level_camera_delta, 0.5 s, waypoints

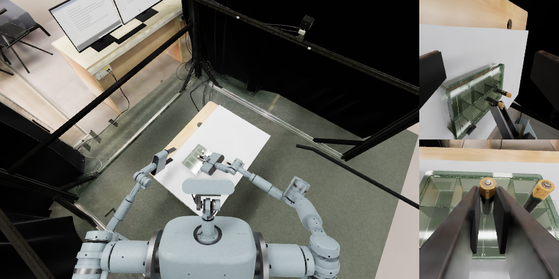R -76 1265 496, -65 57 50, 61 0 79, 13. L -261 1220 506, 46 59 66, 34 -81 47, 87. Camera 1350, -1 89 45, 100 1 0

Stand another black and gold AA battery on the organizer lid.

R500502500500500500519 L500500500500500500501
